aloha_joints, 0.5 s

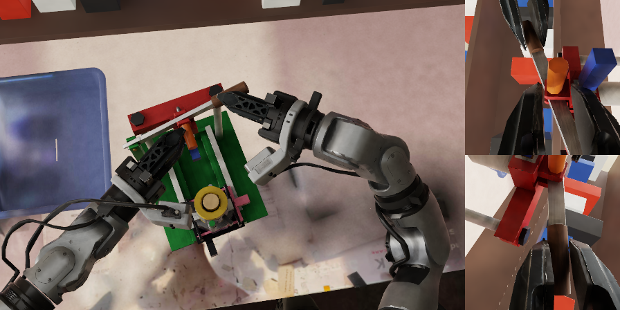R joints -67 -41 18 5 -26 -31 44, 368 4 250, 51 83 -24, -10 33 94, 16. L joints -75 95 -71 -31 -2 -1 15, 329 74 225, 71 -71 2, 0 -3 -100, 22. Camera 107 22 899, 27 -3 -96, -9 -100 0
[-1.315, 1.652, -1.246, -0.538, -0.037, -0.009, 0.262, 0.28, -1.176, -0.723, 0.314, 0.088, -0.458, -0.540, 0.770, 0.20]

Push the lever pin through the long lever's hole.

[-1.311, 1.684, -1.246, -0.547, -0.043, -0.037, 0.271, 0.26, -1.176, -0.723, 0.314, 0.087, -0.458, -0.540, 0.770, 0.00]
